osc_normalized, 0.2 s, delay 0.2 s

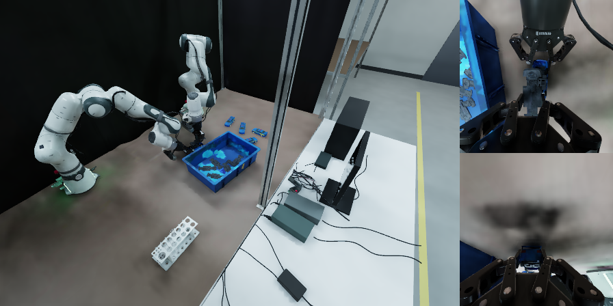R 320 103 23, 15 68 -71, -97 23 2, 49. L 357 169 102, -1 2 -100, -98 21 1, 44. Camera 1220 -664 1020, -43 61 -67, 82 58 0

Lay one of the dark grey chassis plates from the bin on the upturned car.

[0.000, 0.000, 0.000, 0.000, 0.000, 0.000, 0.79, 0.000, -0.001, -0.081, -0.002, -0.002, -0.004, 0.90]
